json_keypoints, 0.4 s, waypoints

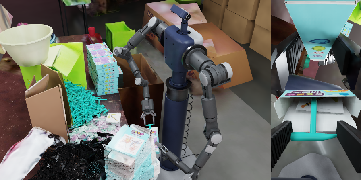R 234 44 -58, 19 78 -60, 88 -41 -24, 58. L 245 217 -101, 36 -93 8, 33 21 92, 35. Camera 869 1473 1329, -28 -78 -56, -94 34 0
{"right": {"points": [211.1, -49.5, 13.7, 200.1, 59.5, -48.8, 268.5, 28.0, -67.6]}, "left": {"points": [202.0, 328.9, -110.4, 254.2, 223.0, -75.5, 235.9, 211.6, -125.6]}}

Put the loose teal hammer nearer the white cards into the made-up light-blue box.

{"right": {"points": [220.7, -26.2, 7.2, 214.0, 80.9, -56.2, 273.5, 54.0, -72.3]}, "left": {"points": [203.3, 326.8, -108.8, 255.4, 220.8, -75.2, 237.9, 209.8, -122.7]}}
